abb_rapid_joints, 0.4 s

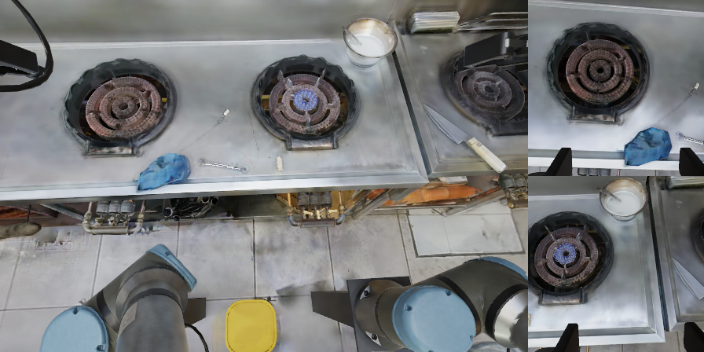R joints -74 -54 -110 -78 82 16, 376 -378 430, 49 -2 -87, -3 -100 0, 88. L joints -50 -59 -109 -84 73 34, 399 367 406, 44 -4 -90, 3 -100 7, 88. Camera 70 -1 766, 37 -4 -93, -5 -100 2
T_ROB_R: MoveAbsJ [-73.8,-54.2,-110.3,-78.3,82.3,16.0], vmax, fine, tool0;
T_ROB_R: g_MoveTo 87.6;
T_ROB_L: MoveAbsJ [-50.1,-59.1,-108.9,-83.7,73.3,34.0], vmax, fine, tool0;
T_ROB_L: g_MoveTo 87.6;

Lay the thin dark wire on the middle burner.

T_ROB_L: MoveAbsJ [-69.5,-76.5,-106.3,-75.5,78.6,13.0], vmax, fine, tool0;
